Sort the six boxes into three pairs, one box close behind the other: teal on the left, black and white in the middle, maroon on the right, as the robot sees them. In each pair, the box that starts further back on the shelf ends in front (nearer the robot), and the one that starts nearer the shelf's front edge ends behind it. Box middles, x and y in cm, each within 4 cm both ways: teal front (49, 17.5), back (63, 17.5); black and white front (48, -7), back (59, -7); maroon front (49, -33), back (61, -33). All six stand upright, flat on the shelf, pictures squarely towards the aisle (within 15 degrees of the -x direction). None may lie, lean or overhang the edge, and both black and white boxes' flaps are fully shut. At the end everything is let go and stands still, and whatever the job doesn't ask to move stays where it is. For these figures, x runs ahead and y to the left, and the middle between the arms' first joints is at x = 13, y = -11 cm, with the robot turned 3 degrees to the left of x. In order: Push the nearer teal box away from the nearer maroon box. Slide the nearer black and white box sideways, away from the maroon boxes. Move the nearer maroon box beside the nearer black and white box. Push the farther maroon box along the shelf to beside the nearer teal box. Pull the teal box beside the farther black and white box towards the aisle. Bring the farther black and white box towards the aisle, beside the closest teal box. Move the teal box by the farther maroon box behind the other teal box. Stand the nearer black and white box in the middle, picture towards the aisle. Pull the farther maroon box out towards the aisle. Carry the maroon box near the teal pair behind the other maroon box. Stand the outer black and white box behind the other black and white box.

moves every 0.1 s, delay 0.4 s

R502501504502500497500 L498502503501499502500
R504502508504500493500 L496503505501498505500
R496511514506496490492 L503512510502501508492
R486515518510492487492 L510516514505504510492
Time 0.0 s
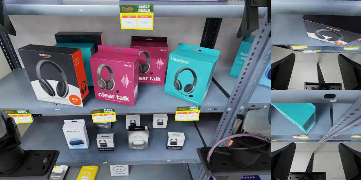C533 R585526367499554584600498502087 L407526362496553585600500504087

R470526523513486486478 L525527518508509511478
R462532527517484486483 L534533521510511511482
R457534533520487490472 L540536525513510509472
R458529539524493493482 L539533529516506507482
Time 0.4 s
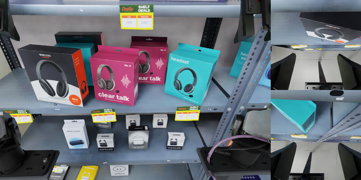C533 R581533370496554584599492510080 L411533363500556583600504497080

R460524546525503499471 L540531532518501504471
R461521550525510504481 L544530534520497501480
R466516552523518509472 L544525532521492497471
R469514552521524513483 L542522531522488494483
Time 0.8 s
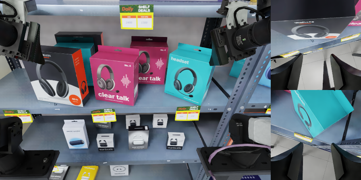C533 R563554375478551583590479537046 L428552366516556581595514472046

R473506548523528517479 L534515529524483490479
R475501543525529521489 L529510527525480486489
R479498536527530525500 L520504523526477482500
R480496532528530528500 L515500520526475479500
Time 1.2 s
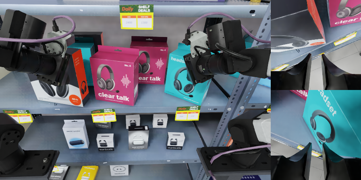C533 R549574385482546587590471533011 L445571371520552583590523464011

R482502525526527527500 L505501515524476481500
R485508519523525525500 L499504511521477482500
R488504515520520522500 L494500509518480485500
R489499513518517520500 L493498506514483487500
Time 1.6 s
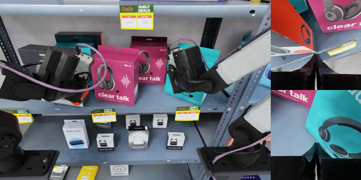C533 R541587395500535594596474510000 L453586374509541591593528478000

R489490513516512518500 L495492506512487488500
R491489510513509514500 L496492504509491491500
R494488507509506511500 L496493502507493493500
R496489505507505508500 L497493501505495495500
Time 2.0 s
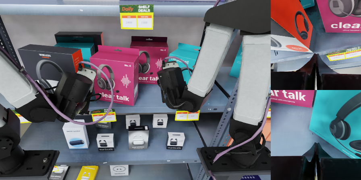C533 R538597397513525596598484491000 L452593375497530595597526495000

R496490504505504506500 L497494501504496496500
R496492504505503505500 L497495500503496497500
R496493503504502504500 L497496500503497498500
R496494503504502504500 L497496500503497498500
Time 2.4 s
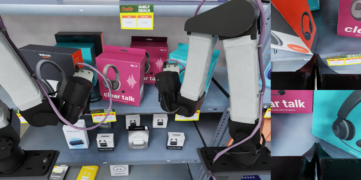C533 R537597399517519597599493485000 L452592375493525597598520502000

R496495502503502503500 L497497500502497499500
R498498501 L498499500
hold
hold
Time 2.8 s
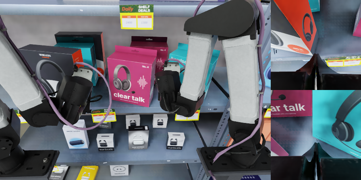C533 R537595399517517597598496483000 L452592376492523597598518503000

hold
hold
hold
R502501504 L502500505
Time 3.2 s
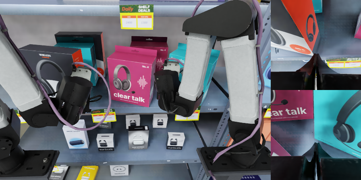C533 R536594400519515597598498481000 L451591375490522597598518506000

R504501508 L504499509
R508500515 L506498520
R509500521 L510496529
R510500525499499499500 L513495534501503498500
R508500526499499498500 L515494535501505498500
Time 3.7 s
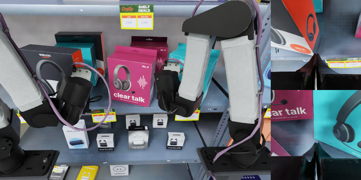C533 R536595400519515597598498481000 L450592375490523597598519506000

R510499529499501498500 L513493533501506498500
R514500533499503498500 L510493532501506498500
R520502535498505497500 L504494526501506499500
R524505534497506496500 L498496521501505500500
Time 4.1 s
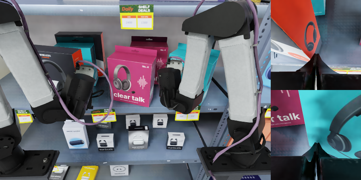C533 R541594407522515596597500477000 L450593383486523596598519510000

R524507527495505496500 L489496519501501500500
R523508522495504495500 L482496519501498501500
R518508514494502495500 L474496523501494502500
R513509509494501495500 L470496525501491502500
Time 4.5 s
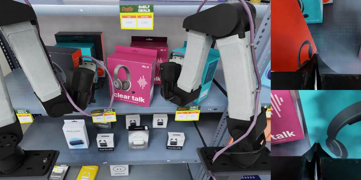C533 R546593418530513595595503470000 L451593391489524596598517508000

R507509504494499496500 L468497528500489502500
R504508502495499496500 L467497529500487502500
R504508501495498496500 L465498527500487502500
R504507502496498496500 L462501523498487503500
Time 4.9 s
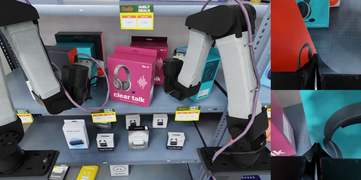C533 R552593423535513593593503464000 L444592396483523596598516514000

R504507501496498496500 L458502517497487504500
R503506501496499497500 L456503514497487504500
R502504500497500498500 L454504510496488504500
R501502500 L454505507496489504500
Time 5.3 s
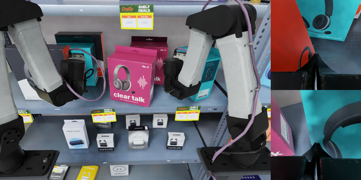C533 R552593424535514593593502464000 L434591405470521593595513528000

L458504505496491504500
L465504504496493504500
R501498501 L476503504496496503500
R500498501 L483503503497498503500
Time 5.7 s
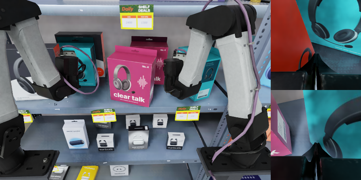C533 R552595424535517592594498465000 L421591408457521588590513541000

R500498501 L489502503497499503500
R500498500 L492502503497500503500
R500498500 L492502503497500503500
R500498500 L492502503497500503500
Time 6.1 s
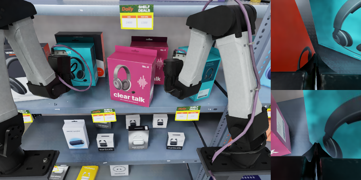C533 R553596424535517592594498465000 L413591409452522585587514547000

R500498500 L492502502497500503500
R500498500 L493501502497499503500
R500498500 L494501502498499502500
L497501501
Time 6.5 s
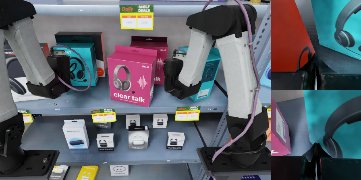C533 R553596424535517592594497465000 L413591409452522585588514546000

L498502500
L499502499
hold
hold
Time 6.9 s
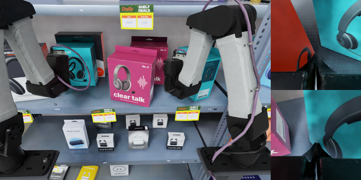C533 R553596424535517592594497465000 L412591410451522584587516547000

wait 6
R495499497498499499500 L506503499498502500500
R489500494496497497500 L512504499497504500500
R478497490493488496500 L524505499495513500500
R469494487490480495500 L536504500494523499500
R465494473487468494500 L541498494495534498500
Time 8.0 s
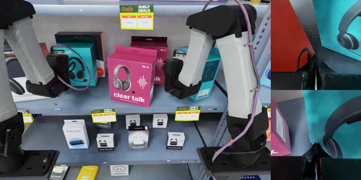C533 R553596424535517592594497465000 L412592410451522584587517546000

R467500459483460493500 L544489486496543497500
R469508448481455492519 L542483481499546495500
R466510446482453494519 L538482481501546494500
R466510444485452495535 L536488478501545494500
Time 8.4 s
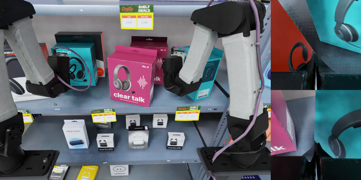C533 R547591422524520595597495476000 L415596408461531587592522533000

R468511442487453497521 L536492474501545494500
R468510440490454498532 L531493472502542493500
R467507439492455500520 L527492471503539492500
R466502443494457502532 L519492471504534492500
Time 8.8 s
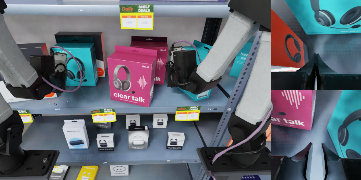C533 R540587408487531594598491516026 L419593401494535593598517500000

R466498446496459504520 L514493472504531491500
R463491459497464505522 L503493477504524491500
R460486469497467505510 L494494481504519491500
R463485483497474505506 L494493488505515492500
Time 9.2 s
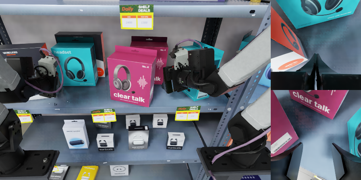C533 R534584393454534582586494551065 L419594394521537590596510474000

R465478495499480505500 L495492496505512494500
R473481499500486504500 L503490500506512496500
R480490498499489502500 L506489502506510497500
R486498495499491501500 L510490502506509498500
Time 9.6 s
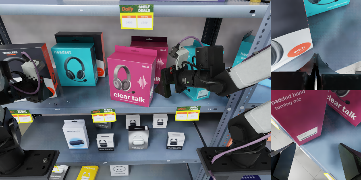C533 R525580385432532566569499572087 L410595388531535588594501467000

R488501494498492500500 L511490502505508499500
R489500494499493500500 L510489503505508499500
R490499494499494501500 L509488503506507500500
R490498495500494501500 L509488503506507500500
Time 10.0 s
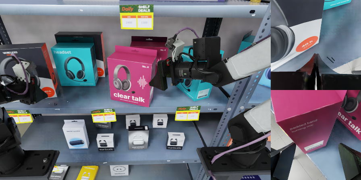C533 R521574387427529562564500577087 L408596387535534588593497464000

R490498495500494501500 L510489503505507500500
R491498496500495501500 L508489503505506500500
R494498497500496501500 L505491504504504501500
R497499498 L502492503504502501500
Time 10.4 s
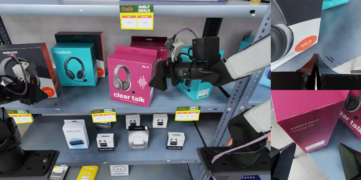C533 R521575387426529560563501577087 L409595387536533587593497463000

L501494503503501501500
L500495503503501502500
L500496502
R500499502 L500497502
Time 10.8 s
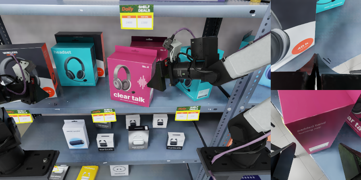C533 R519575386423529557560502580087 L410594387540531586591496459000

R500499502 L500498501
R500498502
R500498501
R500497501
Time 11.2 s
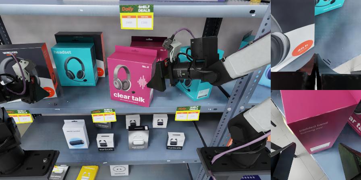C533 R518575385423529556559503581087 L410593388541529587591498458000

R501498501
R501498501
R500496506501498500500 L498501504
R499494510501495500500 L498501509
R498495512501491500500 L496501516
R500500510500489500500 L494503522
R499505506499487499500 L492506523497496498500
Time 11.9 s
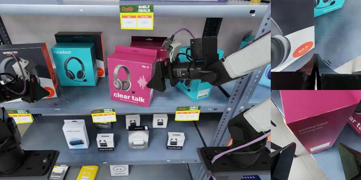C533 R518575385422529556559502581087 L411593388541529587591499458000

R498505504499486499500 L491507523497493498500
R498504504499485499500 L491506524498489498500
R498504502498485499500 L490506528499486498500
R497506500497485499500 L485503535500483498500
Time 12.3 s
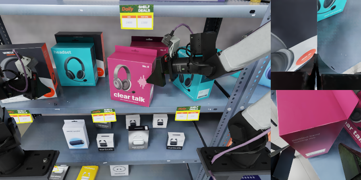C533 R517573390418528549552501586087 L410591394543527586589502455000

R496508498496484499500 L480501540502480498500
R495509498496485499500 L474500543503478499500
R494510498495486499500 L471500544503476499500
R490510498495491499500 L467500543503474499500
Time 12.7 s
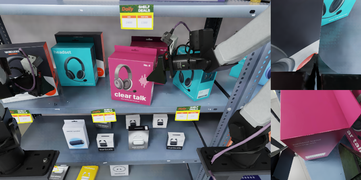C533 R516571394412526539540499592087 L411593400539528588591499459000

R486510498495494498500 L464500542504474499500
R483510498495497498500 L461502539503474499500
R479510498495498498500 L459503537503474499500
R482511499495500498500 L454504530503473499500
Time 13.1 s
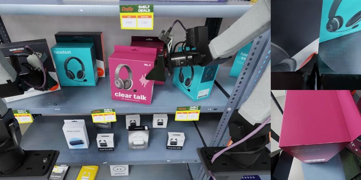C533 R513571396407525527527499596087 L408593413526526593596500473000

R486510501495502498500 L449505523503474499500
R492510500494503499500 L445508514503473499500
R496511498494502499500 L443509510503474499500
R499511497493502499500 L438509504504472499500
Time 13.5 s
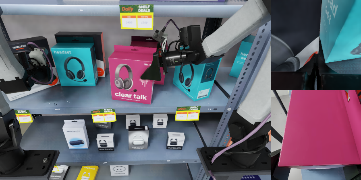C533 R507571396406526523523498597087 L400592425509522597600501490000

R499511496493501498500 L435509500504472499500
R499512496493501498500 L435507495503471500500
R500512496494501498500 L436505492502471500500
R500511496494501498500 L442504490501473500500
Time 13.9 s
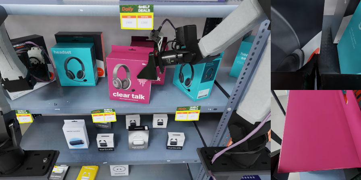C533 R505571397406525524524497597087 L390593430493519598600501507000

R500509496495500499500 L447506489501476499500
R500508496495500499500 L457509488500480499500
R501507496496500499500 L464511488499483498500
R501505496 L471511490499486498500
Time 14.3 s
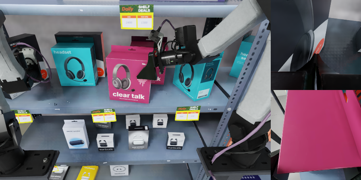C533 R505572397407526525525499597087 L377593430474517595597501526000

R501503496 L475511491499488499500
R501502497 L477511491499489499500
R500502497 L478512491499489499500
R500502497 L479512491499489499500
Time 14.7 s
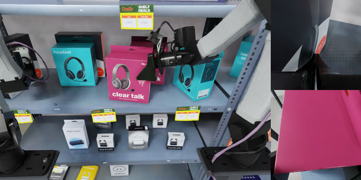C533 R505573397407527525526501597087 L371593429466516593594501534000

L478511491499489499500
L481510492499491499500
L486505494499493499500
L492501497500496500500
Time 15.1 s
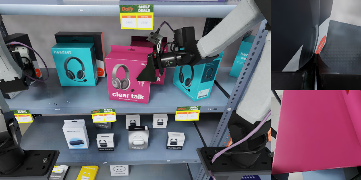C533 R505574396407528524525503597087 L370593429465516592593501536000

hold
hold
hold
L502500501
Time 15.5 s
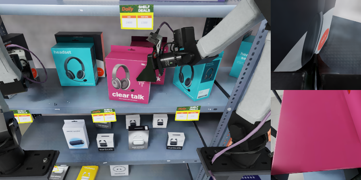C533 R505574396407528524525503597087 L365595427457517589590501543000

L502500501
L502500501
R501498501 L502500501
R500497501 L502500501
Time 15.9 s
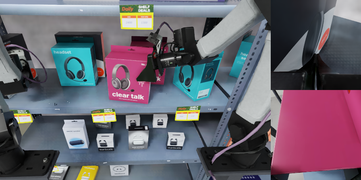C533 R505574396407528524525503597087 L365595427457517588590501544000

R500498501 L502500501
R500497501 L502500501
R500497501501500500460
R500498501501500500460
R500497501501500500460
R500498501501500500460
R500498501501500500460
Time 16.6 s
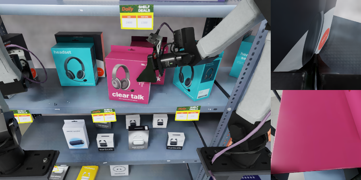C533 R505574396407529523525503597078 L365595427457517588590501544000

R500498501501500500460
R501498502 L506501499498501499500
R501498502500501500490 L511502498496501498500
R506496499500504500490 L523497495494504497500
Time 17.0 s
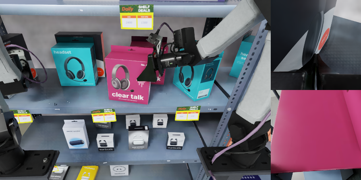C533 R505574396407529523525503597076 L365595427457517588590501544000

R512495496499507500490 L533493492493507497500
R523491483499512500490 L550489483490514496500
R530487472500515501490 L560488475489519495500
R529483468501514501490 L570492467487524494514
R523481471502512502490 L577497464486528494506
R513479480504508502490 L585500459486532494513
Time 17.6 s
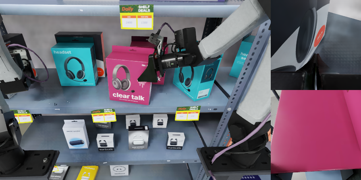C533 R508574393408530527529504596076 L371594426460521589591501541000

R508482483504505502490 L588501455487535494507
R502485486503502502490 L590501450488537494523
R498487486502501502490 L590501447489538494516
R495486488502499502490 L590502444491540494524
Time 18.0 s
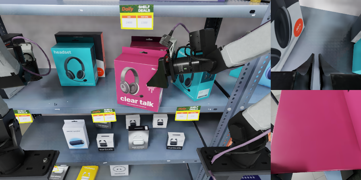C533 R517571381412530537540504591076 L389587417479528594598500522007

R494484489503499503490 L589504440491541494515
R492483490504498503490 L587505437492542495524
R491482490504498503490 L586504434493544495515
R489482490504497503490 L580503433495543496522
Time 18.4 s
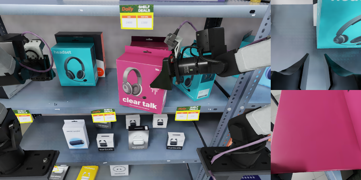C533 R518569374413531538541504591076 L413580406511530595599498489035

R488482490504496504490 L574502433496543496514
R488481492505496504490 L564503436496539497518
R488480493505496504490 L556504440495536497510
R488480493505496504490 L547506443495532497512
